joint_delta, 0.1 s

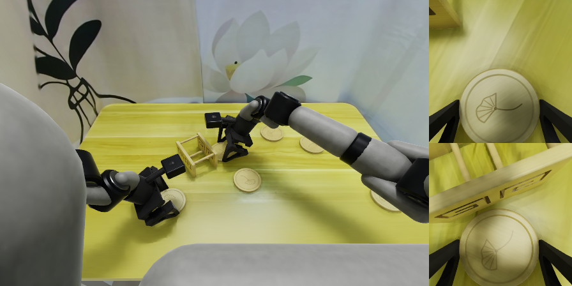R joints -31 25 -44 -104 -17 35 -74, 501 37 16, -8 49 -87, 98 17 1, 76. L joints -59 84 -92 -127 38 19 -14, 328 178 15, 24 -45 -86, -88 -47 0, 76. Torso joints 520. Base. Camera 63 60 499, 69 1 -72, 1 -100 0

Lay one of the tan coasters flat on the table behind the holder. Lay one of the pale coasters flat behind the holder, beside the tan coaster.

R500501500496500500500487 L498502500498500500500486 B500500500
